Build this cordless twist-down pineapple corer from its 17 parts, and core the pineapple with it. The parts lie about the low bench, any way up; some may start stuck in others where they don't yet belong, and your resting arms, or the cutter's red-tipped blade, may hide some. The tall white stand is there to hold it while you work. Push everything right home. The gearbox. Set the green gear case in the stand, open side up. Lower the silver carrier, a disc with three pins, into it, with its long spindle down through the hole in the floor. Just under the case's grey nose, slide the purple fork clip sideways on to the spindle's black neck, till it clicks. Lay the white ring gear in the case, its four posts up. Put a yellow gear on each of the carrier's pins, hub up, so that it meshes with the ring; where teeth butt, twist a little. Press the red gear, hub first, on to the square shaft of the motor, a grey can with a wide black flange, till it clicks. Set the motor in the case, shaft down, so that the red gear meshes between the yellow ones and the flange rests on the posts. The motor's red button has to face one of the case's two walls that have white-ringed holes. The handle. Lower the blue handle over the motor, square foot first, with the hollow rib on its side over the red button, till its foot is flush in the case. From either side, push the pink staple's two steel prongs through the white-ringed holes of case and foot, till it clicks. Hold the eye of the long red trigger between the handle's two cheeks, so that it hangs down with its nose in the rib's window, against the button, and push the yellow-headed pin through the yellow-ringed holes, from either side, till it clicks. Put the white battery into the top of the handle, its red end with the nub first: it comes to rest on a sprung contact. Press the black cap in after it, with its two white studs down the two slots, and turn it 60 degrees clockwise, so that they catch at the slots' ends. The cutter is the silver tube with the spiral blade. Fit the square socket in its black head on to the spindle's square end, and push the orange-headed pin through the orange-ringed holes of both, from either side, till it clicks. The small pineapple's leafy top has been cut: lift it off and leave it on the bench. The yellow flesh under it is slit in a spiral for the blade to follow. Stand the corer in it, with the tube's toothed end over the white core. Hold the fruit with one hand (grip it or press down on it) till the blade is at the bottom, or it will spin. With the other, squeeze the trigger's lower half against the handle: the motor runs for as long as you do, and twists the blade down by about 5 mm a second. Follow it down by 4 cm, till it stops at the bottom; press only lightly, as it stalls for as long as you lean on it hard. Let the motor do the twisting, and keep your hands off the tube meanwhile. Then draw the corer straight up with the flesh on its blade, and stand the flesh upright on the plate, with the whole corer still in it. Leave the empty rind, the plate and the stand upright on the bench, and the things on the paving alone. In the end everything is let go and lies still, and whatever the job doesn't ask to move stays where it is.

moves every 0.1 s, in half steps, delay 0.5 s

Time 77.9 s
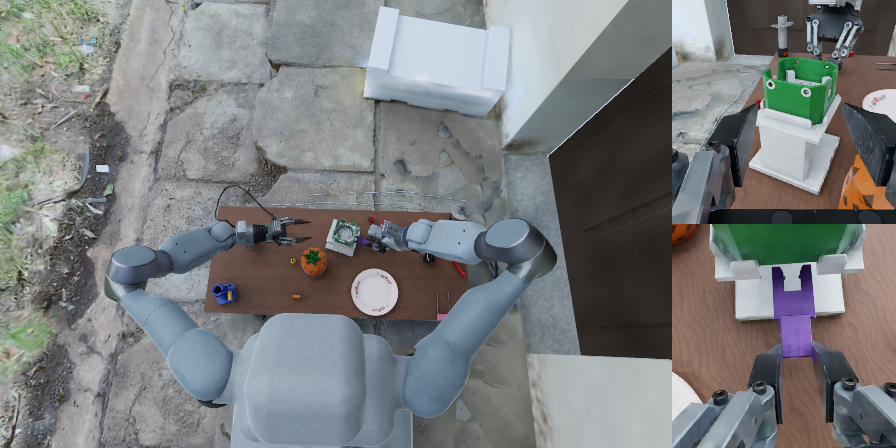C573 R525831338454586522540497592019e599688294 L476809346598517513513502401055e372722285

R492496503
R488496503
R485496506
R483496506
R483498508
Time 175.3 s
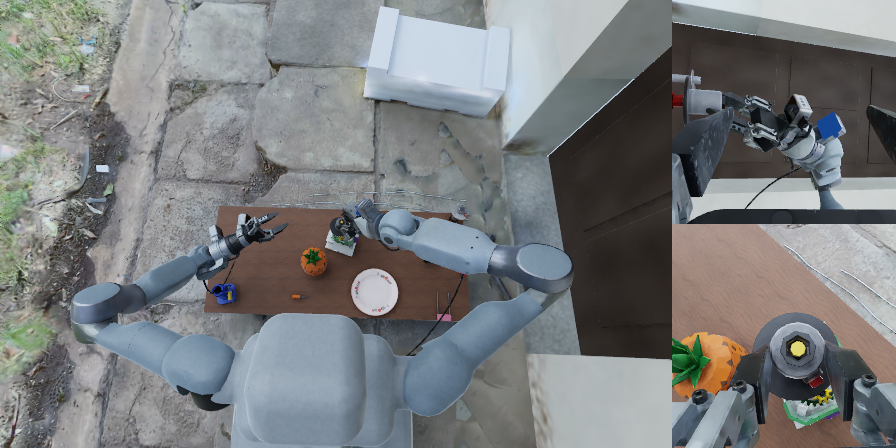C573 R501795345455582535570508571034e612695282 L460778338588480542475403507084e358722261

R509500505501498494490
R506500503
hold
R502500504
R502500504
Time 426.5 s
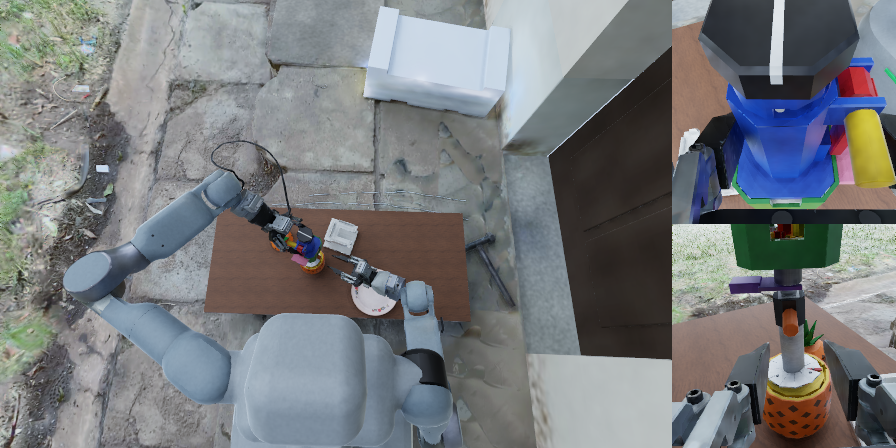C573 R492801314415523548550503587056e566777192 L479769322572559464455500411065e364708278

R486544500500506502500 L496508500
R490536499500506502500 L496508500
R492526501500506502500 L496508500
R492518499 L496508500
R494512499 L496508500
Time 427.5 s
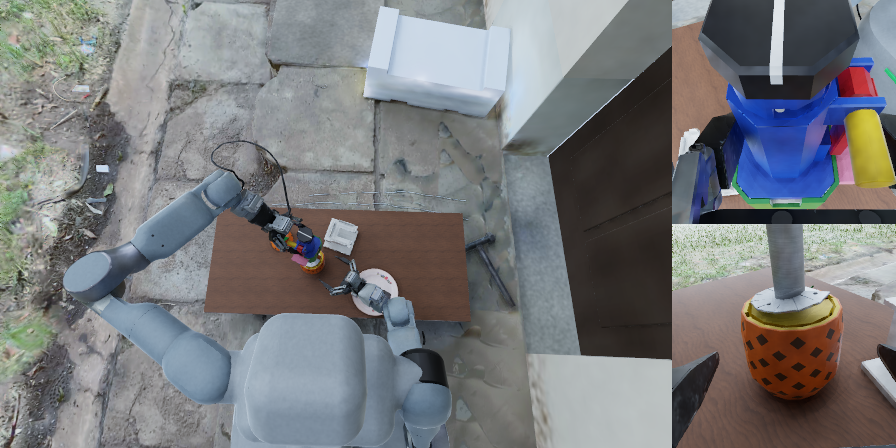C573 R487825314423524559561504579100e557777188 L479769322572559464455500411065e364708278

R496502502 L496508500
R497494504 L496508500
R497492504 L496508500
R496492502 L496508500
R496492502 L496508500
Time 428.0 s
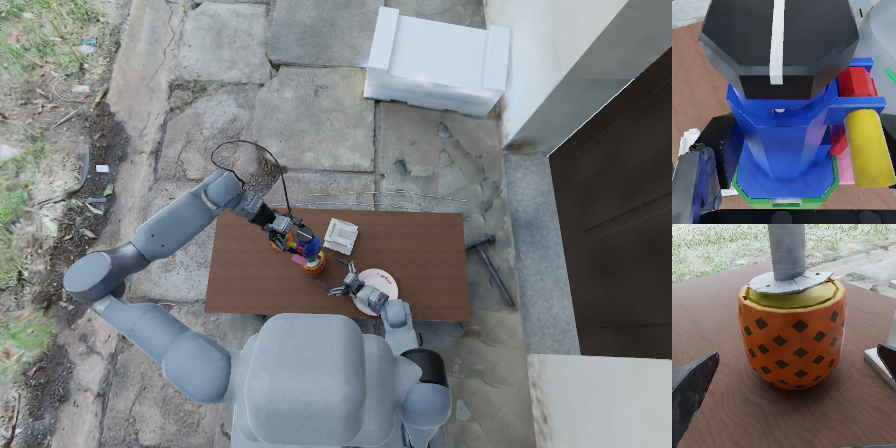C573 R487829314424524560563504578100e556778188 L479769322572559464455500411065e364708278

R498492502 L496508500
R498492502 L496508500
R498492502 L496508500
R497492504 L496508500
R497492504 L496508500
R498494502 L496508500
R498494502 L496508500
R498494502 L496508500
R498494502 L496508500
R498494502 L496508500
R498494502 L496508500
R498496502 L496508500
L496508500
L496508500
L496508500
R493502505 L496508500
R485504510 L496508500
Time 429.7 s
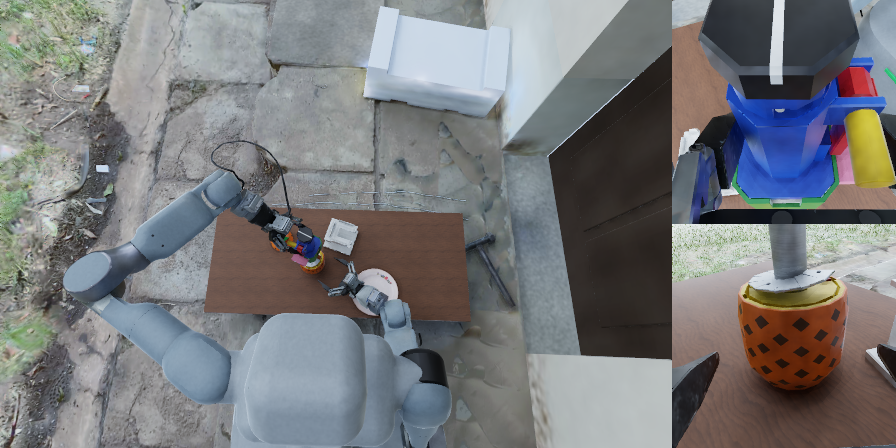C573 R486829315424524560563504578100e555778189 L479769322572559464455500411065e364708278

R468512520 L496508500
R461516525 L496508500
R470512518 L496508500
R477512513 L496508500
R479514513 L496508500
R477510513 L496508500
R487508508 L496508500
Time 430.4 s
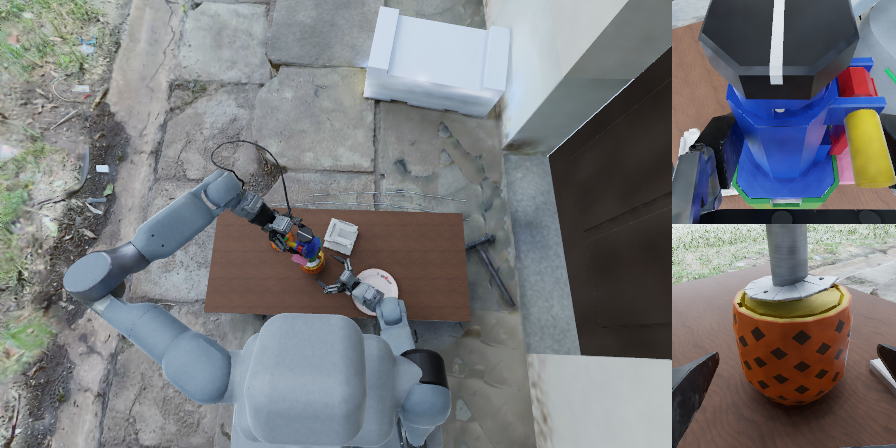C573 R481830319424523561563504578100e553780191 L479769322572559464455500411065e364708278

R491508505 L496508500
R491510507 L496508500
R489510507 L496508500
R489510507 L496508500
R492508503 L496508500
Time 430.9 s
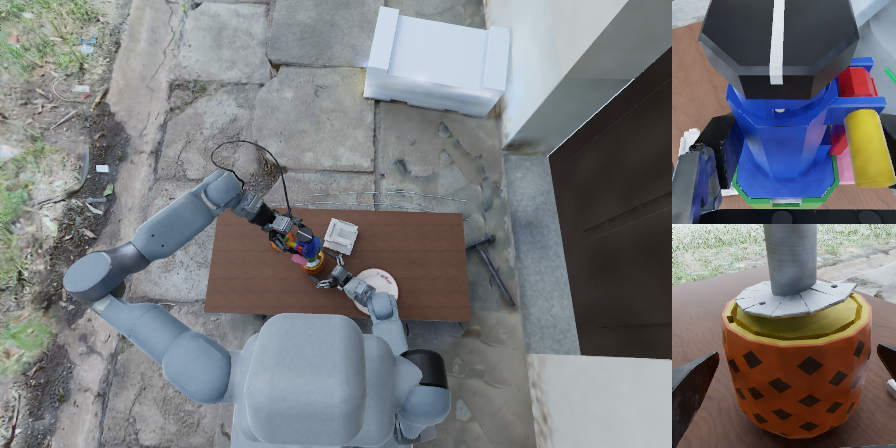C573 R475831322424523561563504578100e550782195 L479769322572559464455500411065e364708278

R492506503498502500479 L496508500
R493508505498502500479 L496508500
R494508501498500498484 L496508500
R498508500498500498487 L498508500
R498508500498500498486 L498508500
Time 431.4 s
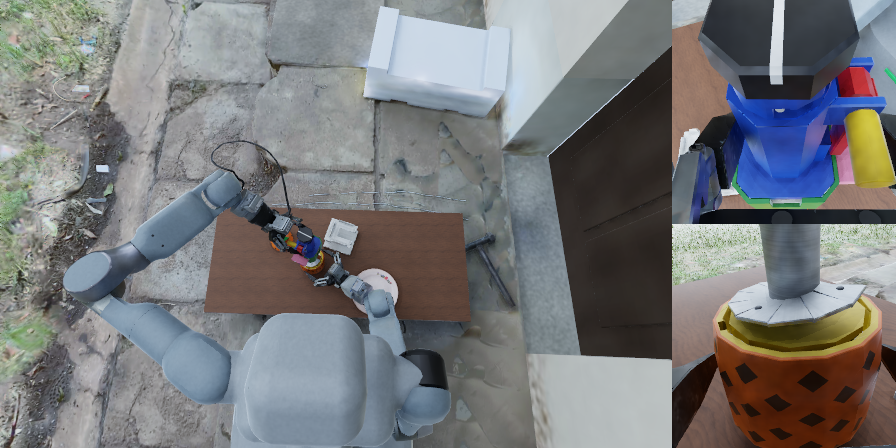C573 R473832324424523561563504578100e548783197 L479769322572559464455500411065e364708278

R498508498498500498486 L498506500
R498508498 L498506498
R498508498 L498506498
R498508498 L498506498
R500508498 L498506498
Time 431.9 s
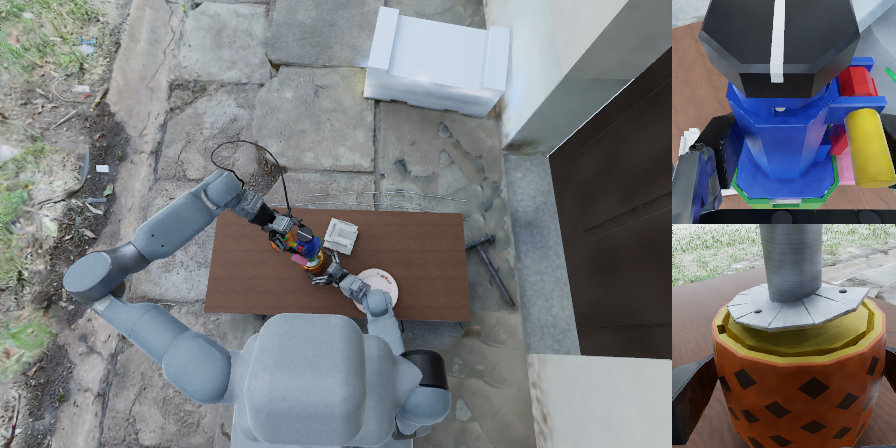C573 R472832324424523561564504577094e547783198 L478769322572559464455500411065e364708278

R500508498 L498506498
R498508498 L498506498
R498508498 L498506498
R500508498 L498506498
R500508498 L498506498
R498508498 L498506498
R498508498 L498506498
R500508498 L498506498500500500490
R500508498 L498506498
R498508498 L498506498
R498508498 L498506500
R500508498 L498506500
R500508498 L498506500
R498508498 L498504500
R498508498 L498504500e500486504
R500508498 L498504500e500486504
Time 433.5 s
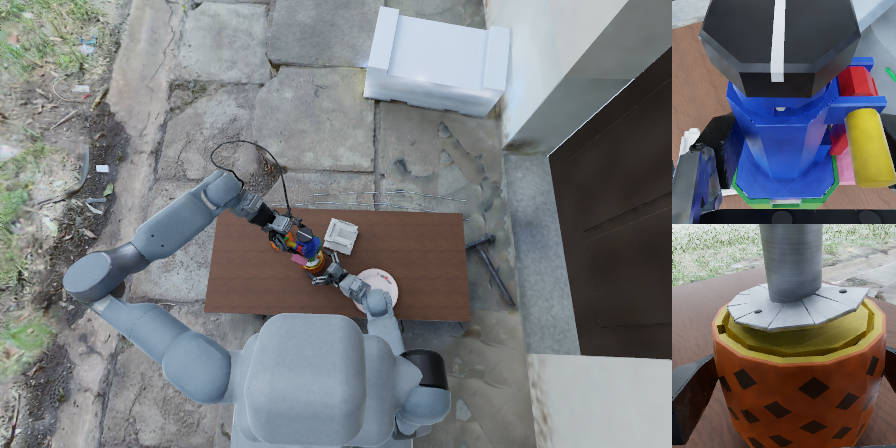C573 R472832324424523561564504577094e547783198 L478769322573559464455501411064e364708278

R500508498 L498504500
R498508498 L498504500
R498508498 L500504500
R500508498
R500508498
R500508498 L498504500
R498508498 L498506500
R498508498 L498506500
R500508498 L498506500e502486504
R500508498 L498508500e503486506
R498508498 L498510500
R498508498 L498510502
R500508498 L498510502
R500508498 L498512502
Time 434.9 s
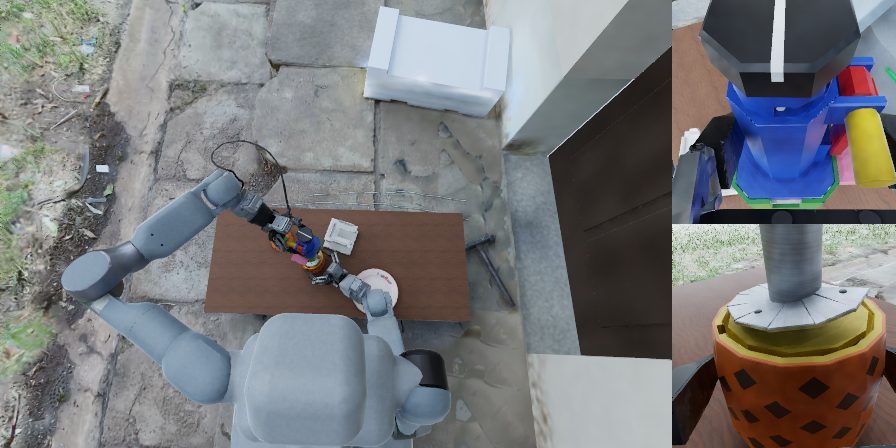C573 R472832324424523561564504577094e547783198 L478769322573558464455501411064e364706279

R498508498 L496512499
R498508498 L496514499
R500508498 L496514499
R500508498 L496516497
R498508498 L496516497
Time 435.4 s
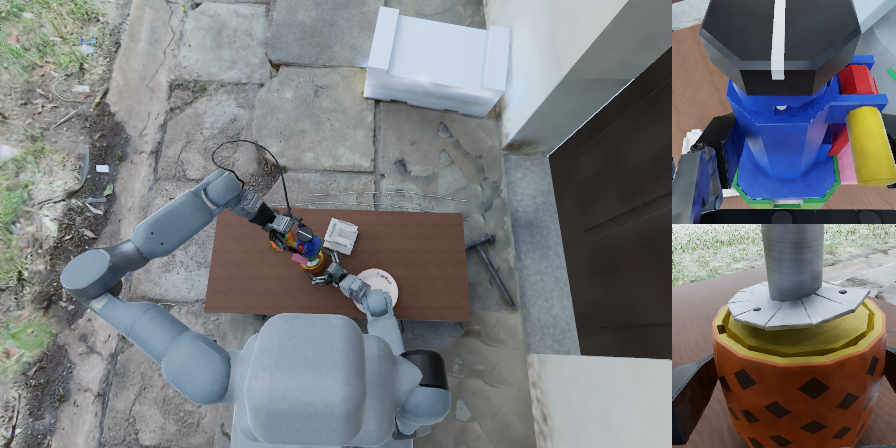C573 R472832324424523561564504577094e547783198 L479769323573558464455501410064e364705279

R498508498 L496516497e503490506
R500508498 L496518497e503490506
R500508498 L494518497
R500508498 L494518497
R500508498 L495520495
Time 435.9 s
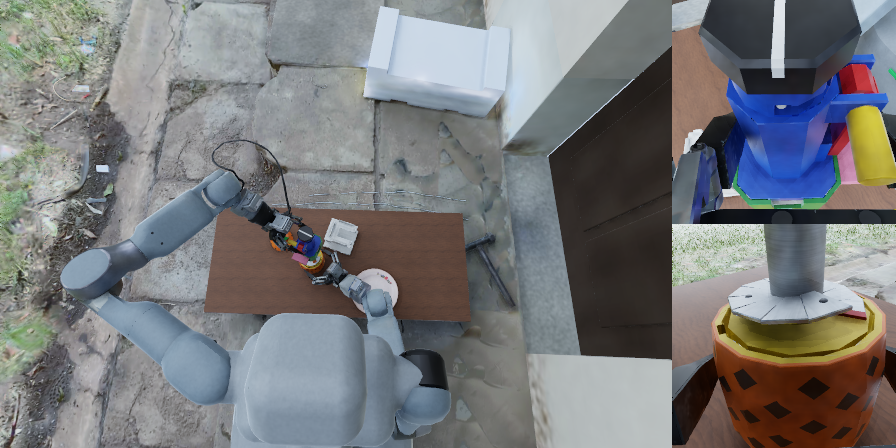C573 R472832324424523561564504577094e547783198 L479769323573558465456501410064e364704279

R500506498 L495520495
R500506498 L495520495
R500508498 L493520493
R500506498 L493518493
R500506498 L495518491
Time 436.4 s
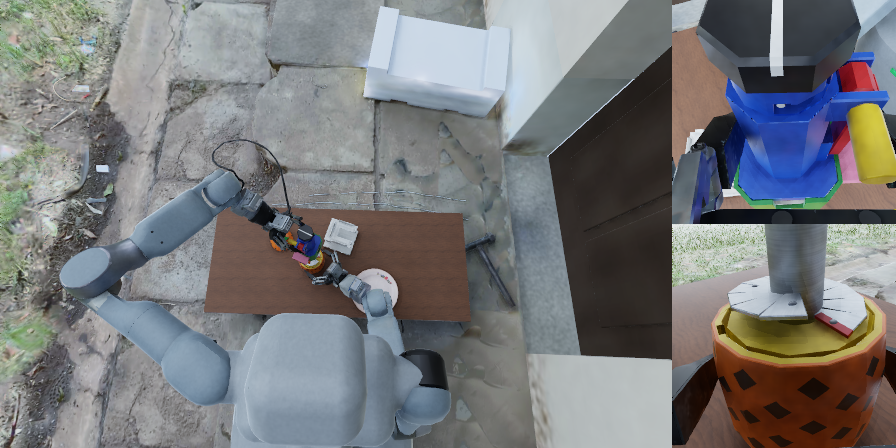C573 R472832324424523561564504577094e547783198 L479769323574558465456502410064e364703280

R500506498 L495518491
R500506498 L495518491
R500506498 L495518491
R500506500 L495518491
R500506500 L495516491
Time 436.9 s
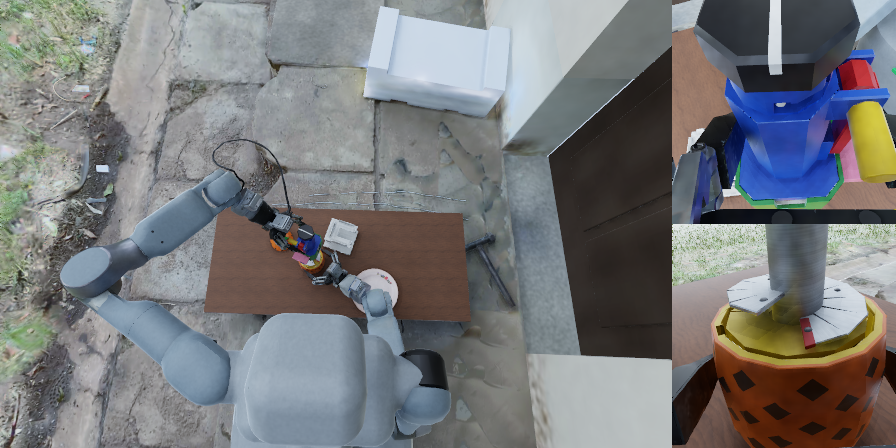C573 R472832324424523561564504577094e547783198 L479770324574558465456502410064e365703280

R500506498 L495516491
R500506498 L493516489
R500506500 L493516489
R500506498 L495516491
R500506498 L495516491
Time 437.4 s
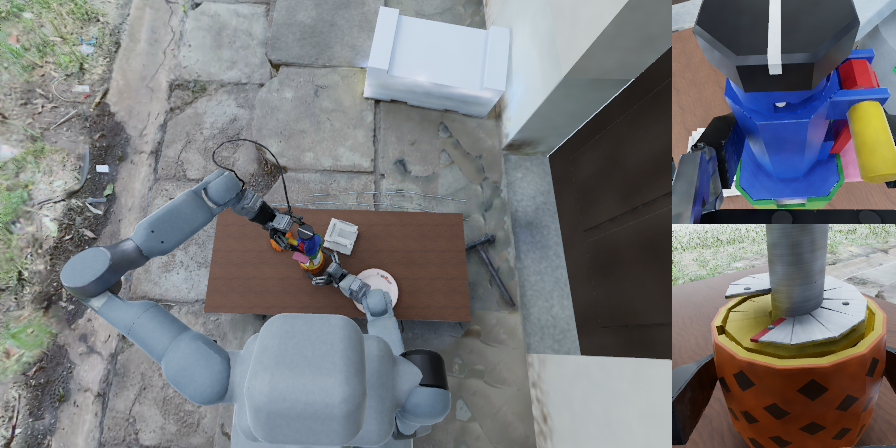C573 R472832324424523561563504577094e547783198 L479770324574558465456502410064e365703280

R500506500 L493516489
R500506500 L493508489
R500506498 L495500491
R500506498 L495500491
R500506498 L495500493
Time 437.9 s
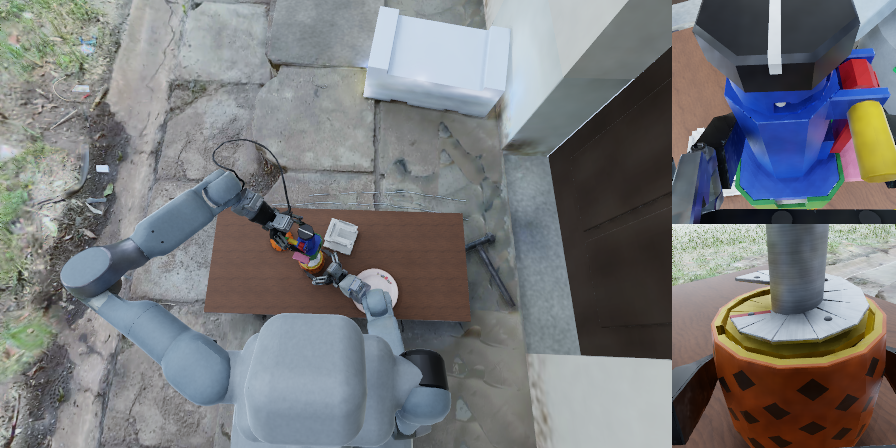C573 R472832324424523561563504577094e547783198 L479770324574558465456502410064e365703280

R500506498 L497500494
R500506498 L497500494
R500506498 L498498496
R500506498 L500498496
R500506498 L499498494
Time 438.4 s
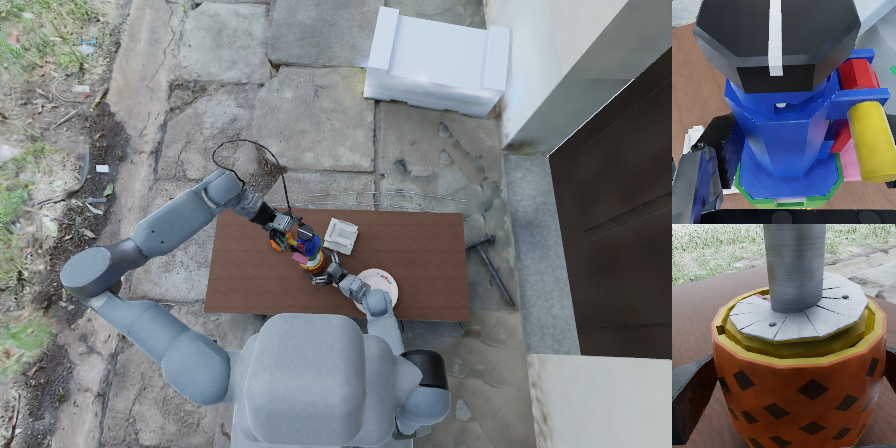C573 R472832324424523561563504577094e547783198 L479770323573559465456501410064e365703280

R500506498 L499496494
R502506498 L500496496
R502506498 L501494496
R502506498 L501494496
R502506498 L501492496
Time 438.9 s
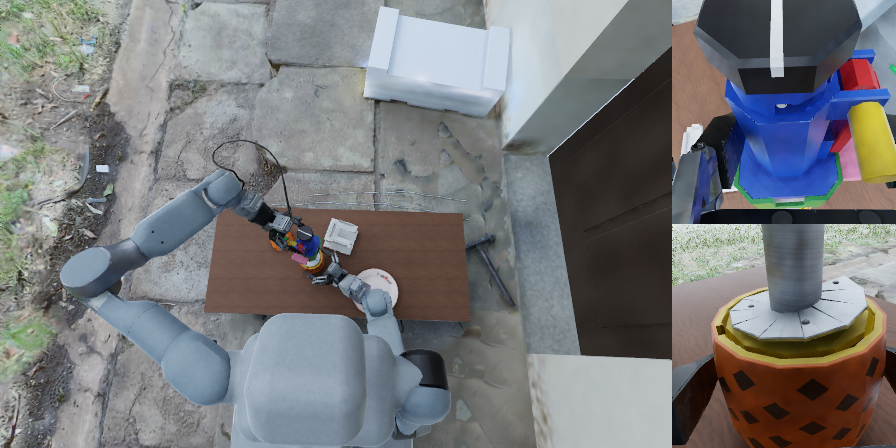C573 R472832324424523561564504577094e547783198 L478771323572559465456500410064e365703280

R502506498 L503492496
R502506498 L503492496
R500504498 L503492496
R500504498 L503490496
R502504498 L503490496
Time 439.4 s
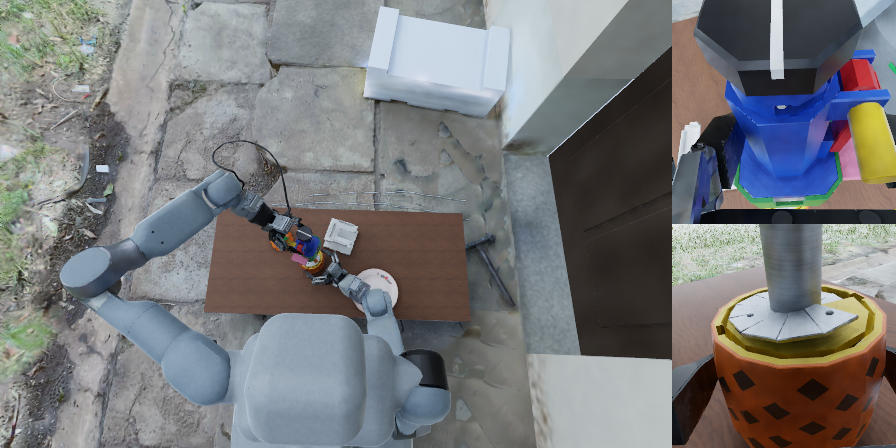C573 R472832325424523561564504577094e547783198 L478771323572560465456500410064e365703280

R502504498 L503490496
R502504500 L504492498
R502504500 L502492498
R502504500 L502494498
R502504500 L502494498
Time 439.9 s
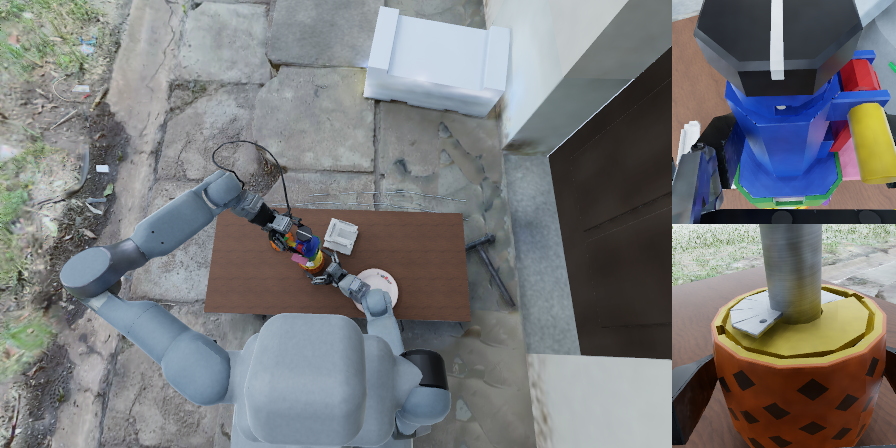C573 R472832325424523561564504577094e547783198 L478772323572560465456500410064e365703280

R502504500 L504494498
R502504500 L504494498
R502504500 L504494498
R502504500 L502494500
R502504500 L502496500
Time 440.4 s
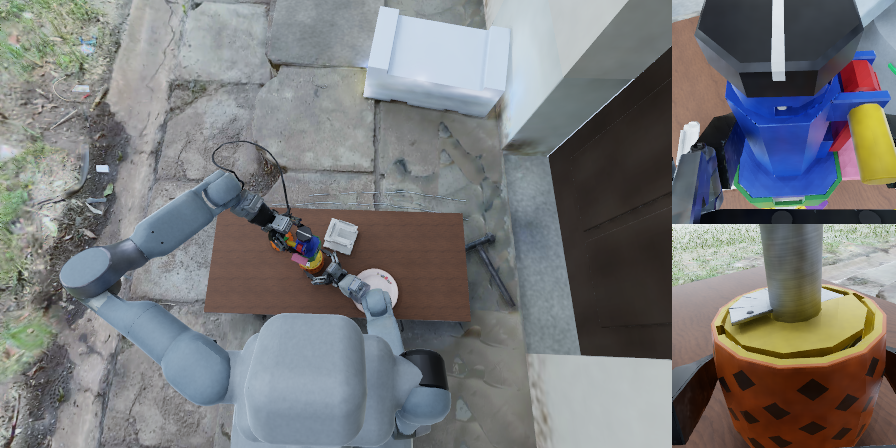C573 R472832324424523561563504577094e547783198 L478771323572560465456500410064e365703280

R502504500
R502504500 L502498500
R502504500 L502500502
R504504500
R504504500 L502502500
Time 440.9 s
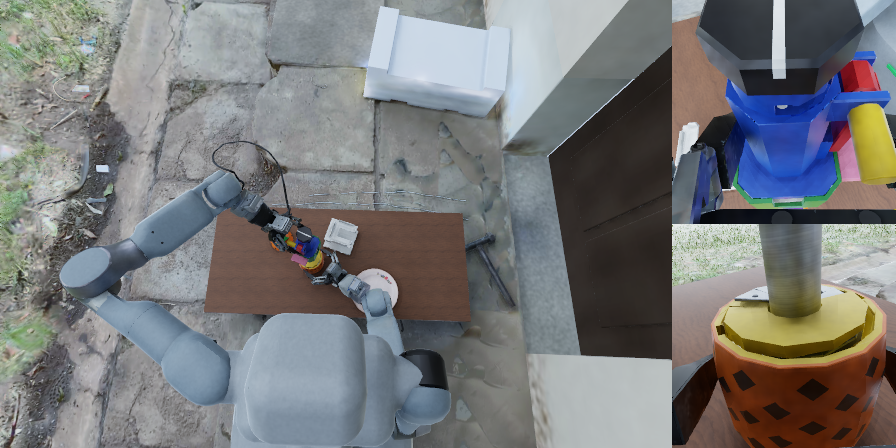C573 R472832324424523561563504577094e547783198 L478771323572559464456500410064e365703280

R502504500
R502504500 L502502502
R504504500 L502502502
R504504500 L502504502e503490506
R502504500 L502504502e502488504
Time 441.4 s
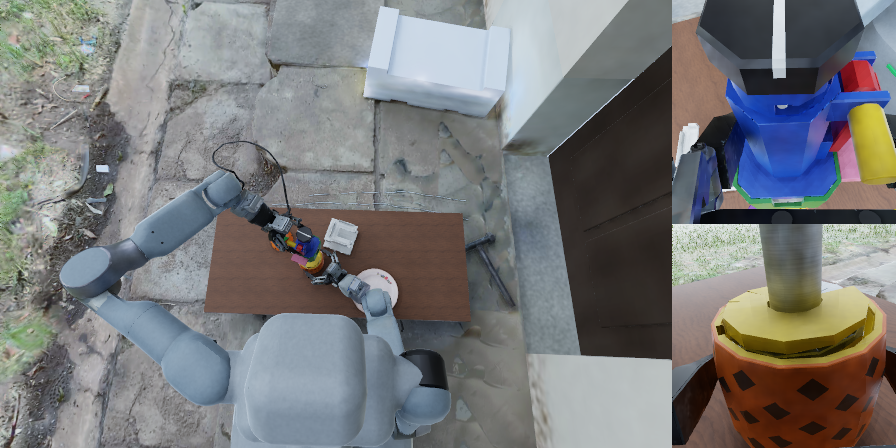C573 R472832324424523561563504577094e547783198 L478771322572559464456500410064e365703280

R502504500 L500504502
R504504500
R504504500 L500502502
R502504500 L500502502
R502504500 L500502502
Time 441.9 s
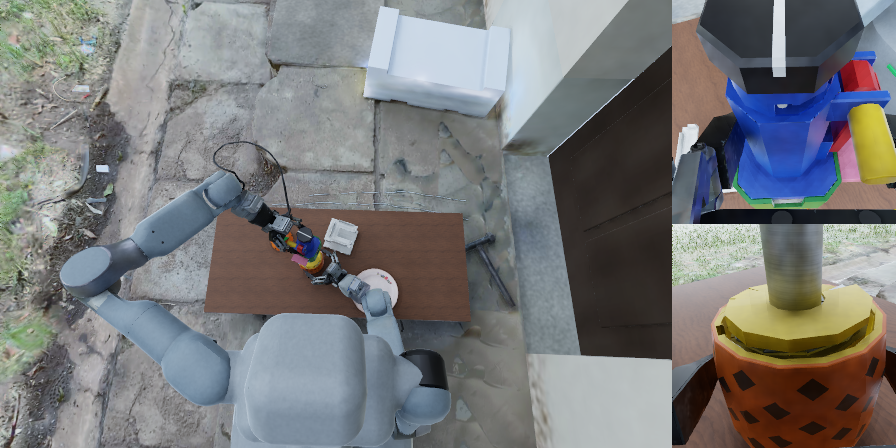C573 R472832324424523561563504577094e547783198 L478772322572559464456500410064e365703280

R504504500 L500504502
R504504500 L502504502
R502504500 L500504500
R502504500 L500504500
R504504500 L500506500
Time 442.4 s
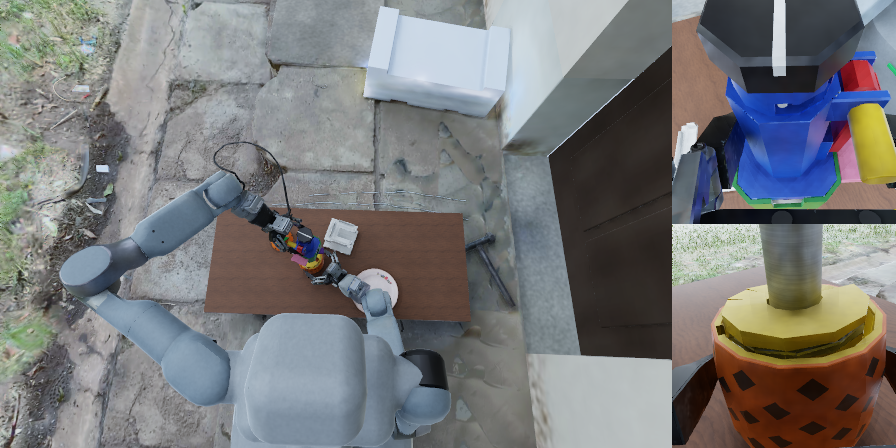C573 R472832324424523561563504577094e547783198 L478772322572559464456500410064e365702280

R504504500 L500506500
R504504500 L500504502
R502504500 L500504502
R502504500 L500504500
R504504500 L500504500e502490504
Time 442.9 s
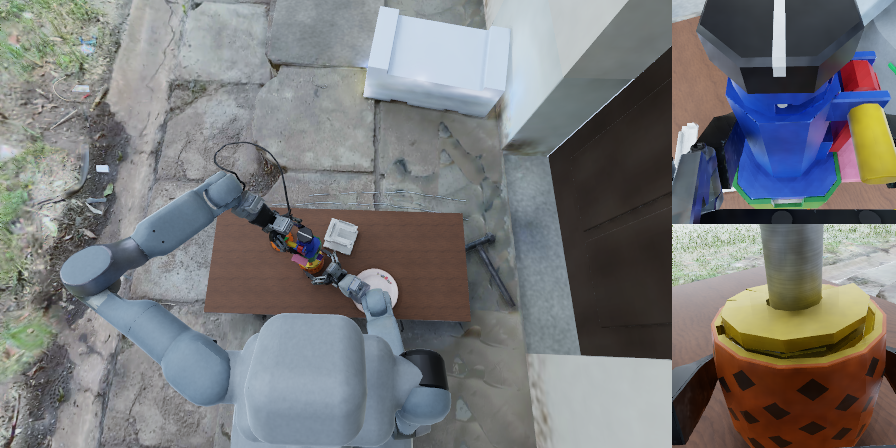C573 R472832324424523561563504577094e547783198 L478773322572559464456500410064e365702280

R504504500 L500504500e502490504
R504504500 L500504502
R502504500
R502504500 L500502500
R504504500 L500502500
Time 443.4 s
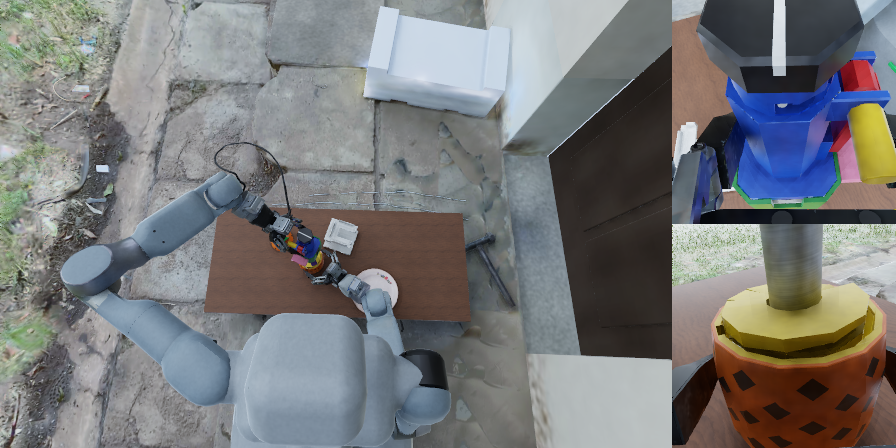C573 R472832324424523561563504577094e547783198 L478774322572559464456500410064e365702281

R504504500 L500504500
R504504500
R502504500 L500504500
R502504500 L500504500
R504504500 L500504502
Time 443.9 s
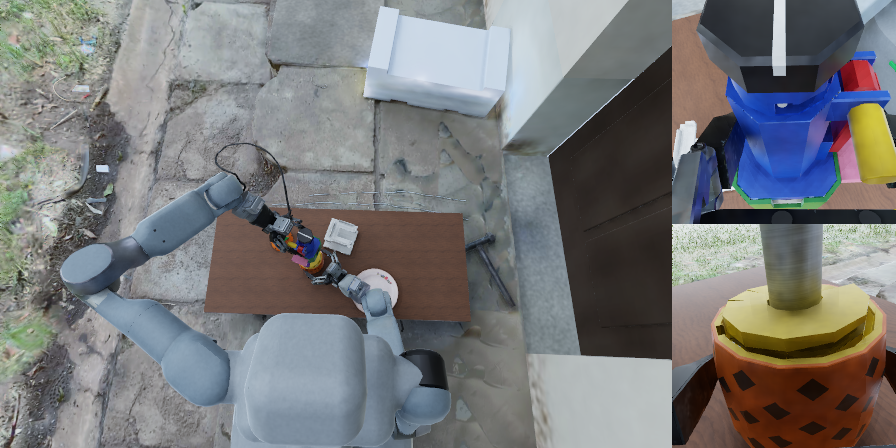C573 R472832324424523561563504577094e547783198 L478774322572559464456500410064e365701281

R504504500 L500504500
R504504500
R502504500
R502504500
R504504500
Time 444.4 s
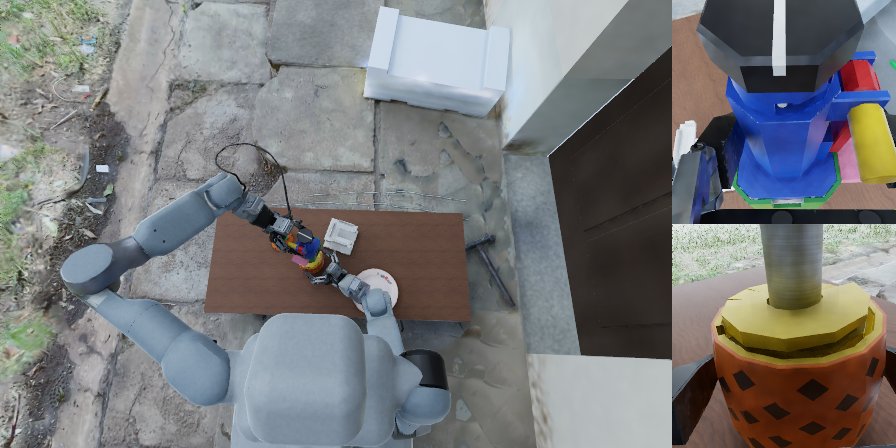C573 R472832324424523561563504577094e547783198 L478775322572559464456500410064e365701281

R504504500
R504504500
R502504500
R502504500
R504504500
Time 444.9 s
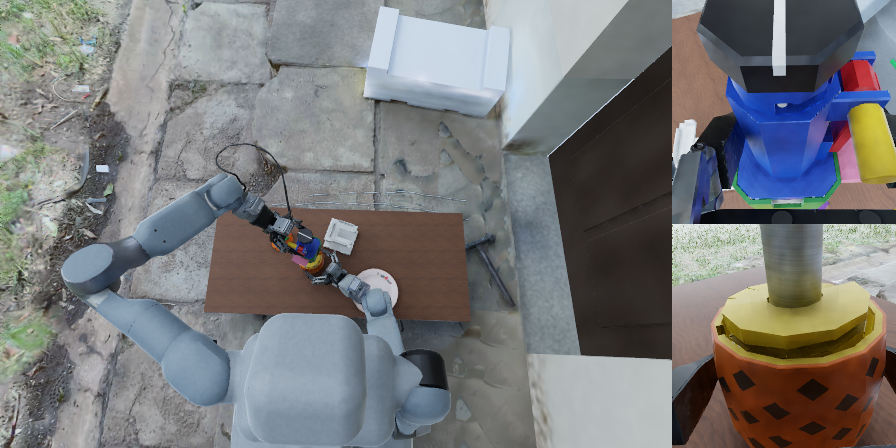C573 R472832324424523561563504577094e547783198 L478775323572559464456500410064e365701281

R504504500
R504504500
R504504500
R504504500
R502504500
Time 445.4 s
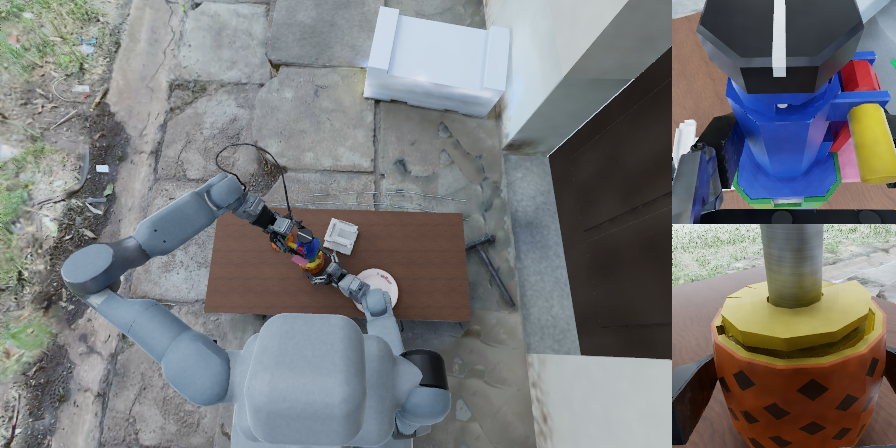C573 R472832324424523561563504577094e547783198 L478775323572559464456500410064e365701281

R502504500
R502504500 L500500502
R502504500 L500502502
R502504500
R502504500 L500504502
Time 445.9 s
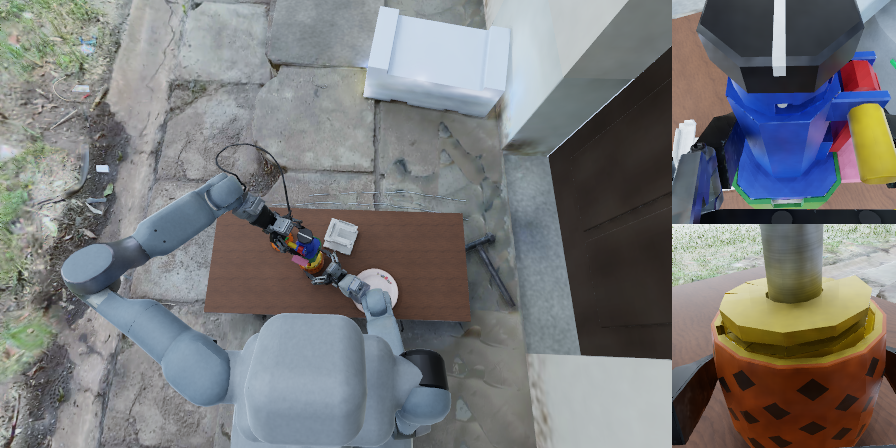C573 R472832324424523561563504577094e547783198 L478775322572559464456500410064e365701281

R502504500 L500504502
R502504500 L500504500
R504504500 L500504500
R502504500 L500504500
R502504500 L500506500
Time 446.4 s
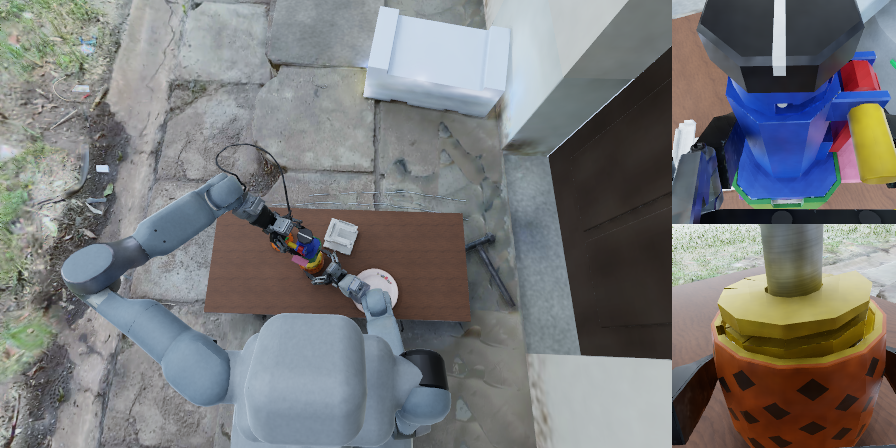C573 R472832324424523561563504577094e547783198 L478775322572559464456500410064e365701281

R502504500 L500506500
R502504500 L500508500
R502504500 L500508500
R502504500 L500508500
R502504500 L500510500
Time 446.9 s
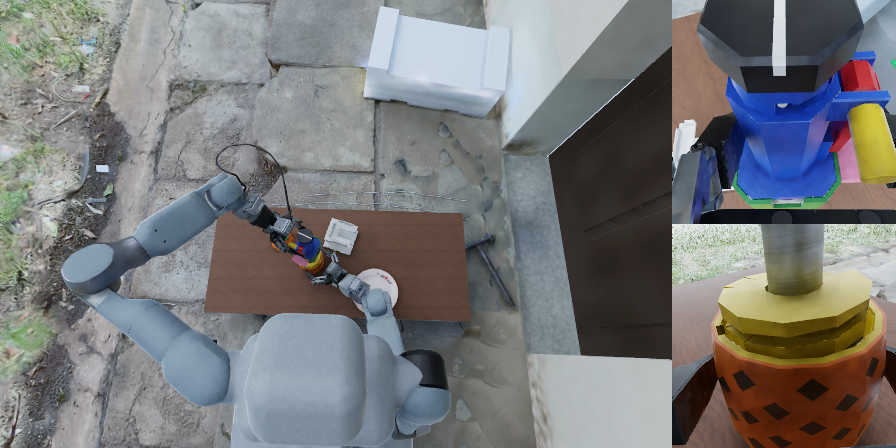C573 R472832324424523561563504577094e547783198 L478776323573559464456500410064e366702281

R502504500 L500510500
R502504500 L498510500
R502504500 L498510500
R502504500 L498510500
R502504500 L498512498
R502504500 L498512498
R502504500 L496512499
R502504500 L496512499
R502504500 L496512499
R502504500 L496512499
R502504500 L496512499e502492504
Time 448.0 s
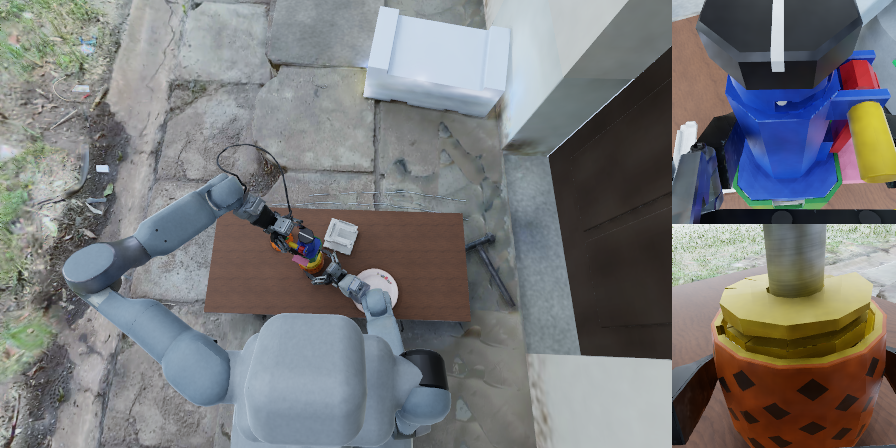C573 R472832324424523561563504577094e547783198 L479776323573558464456501410064e366702281

R502504500 L498508498e502492504
R502504500 L498506498
R502504500 L498504498
R502504500 L498504498
R502504500 L498504498
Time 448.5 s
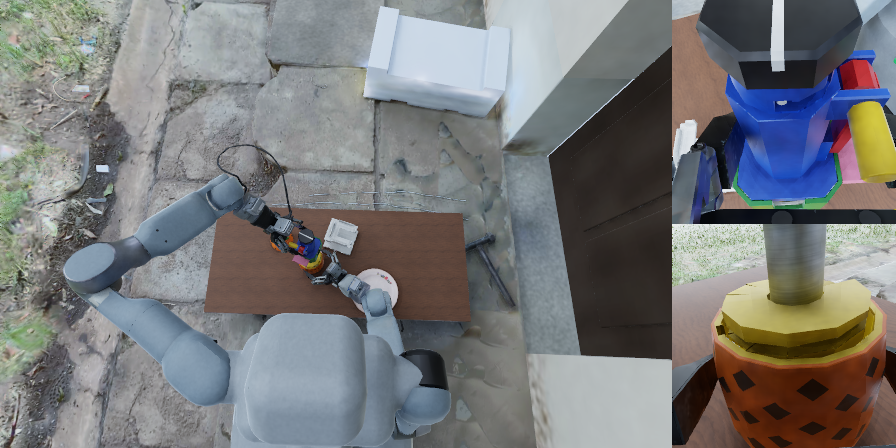C573 R472832324424523561563504577094e547783198 L478777323573559464456501410064e366702282

R502504500 L498506498
R502504500 L498506498
R502504500 L498506498
R502504500 L498506498
R502504500 L498504498
R502504500 L498504500
R502504500 L500502500
R502504500
R502504500
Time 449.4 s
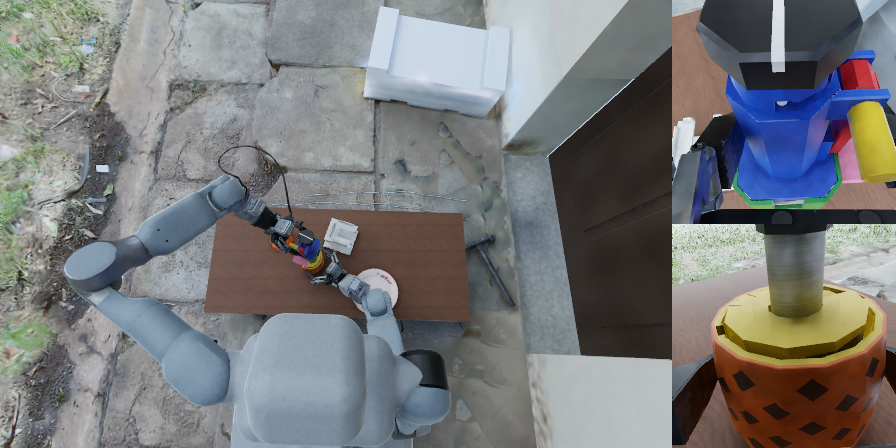C573 R472832324424523561563504577094e547783198 L478779323573559464456501410064e366701282

R502504500
R502504500
R502504500
R502504500
R502504500
R502504500
R502504500
R502504500
R502504500
R502504500
R502504500 L500500498500500500529
R502504500 L500500498500500500529
R502504500 L500498504500498500521
R502504500 L501496510502498500507
R504504500 L501496510
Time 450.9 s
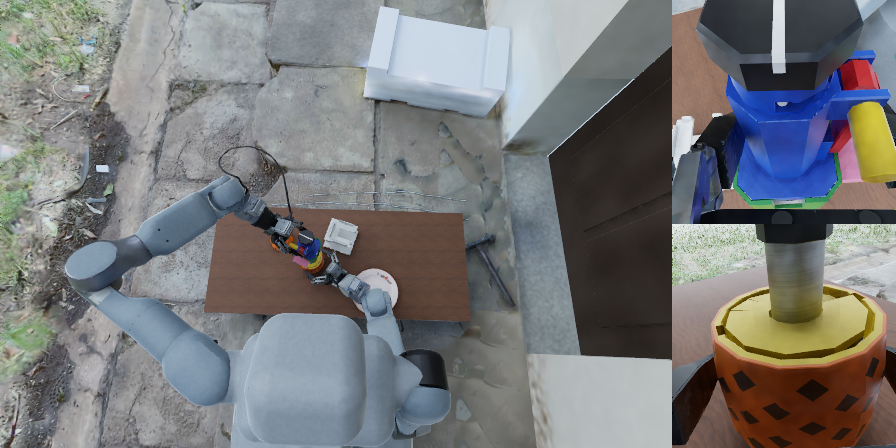C573 R472832324424523561563504577094e547783198 L478779323572559464456500410064e366702282

R504504500 L501496510
R502504500 L501496510
R502504500 L501496510
R504504500 L501494510502492498500
R504504500 L501494508502486498500
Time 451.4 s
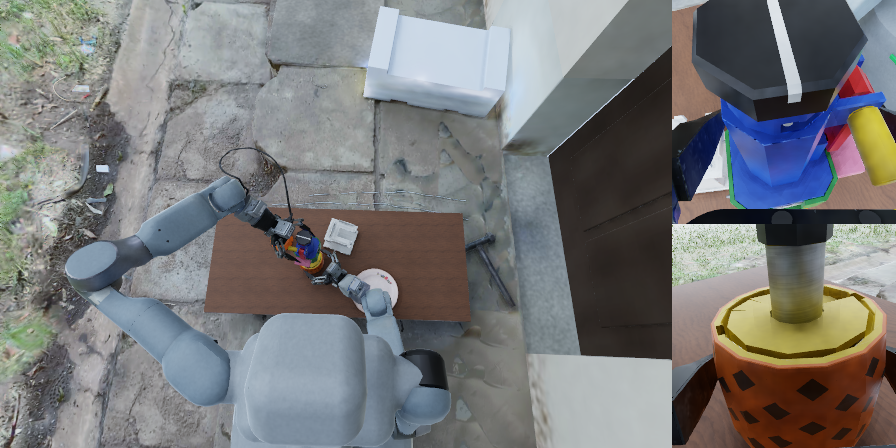C573 R472832324424523561563504577094e547783198 L478780321572559463455499411092e366702282

R502504500 L502492504500476498500
R502504500 L506490501500468498500
R504504500 L504490500500464498500
R504504500 L505490495498464498500
R502504500 L505490493498466498500
R502504500 L507492493500466498500
R504504500 L505496491500480498500
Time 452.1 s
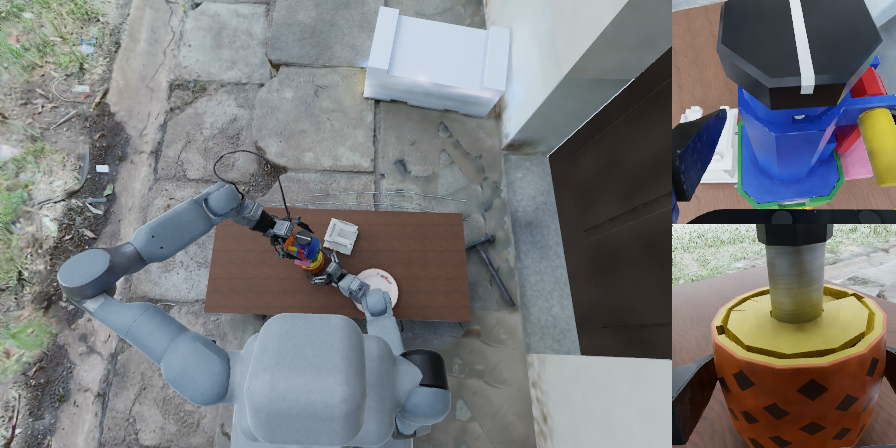C573 R472832324424523561563504577094e547783198 L478779324577559474468500405092e363702277

R504504500 L504498487
R502504500
R502504500
R504504500
R504504500
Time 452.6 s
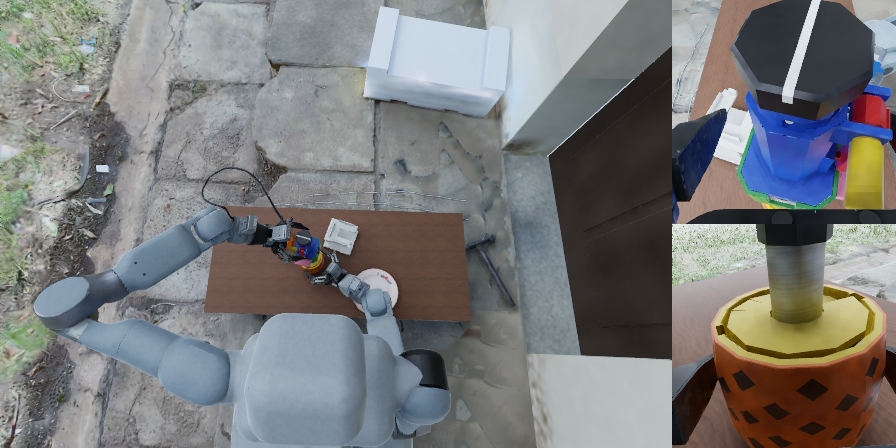C573 R472832324424523561563504577094e547783198 L477777324582558500500500400092e356702263

R502504500
R502504500
R504504500
R504504500
R502504500
R502504500
R504504500
R504504500 L496500499500516500500
R502504500 L492500497502532498500
R502504500 L489500507504536498500
R504504500 L487500512504536498500
R504504500 L492498513504520500495
R502504500 L494500517502504502495
R502504500 L499498506502500500492
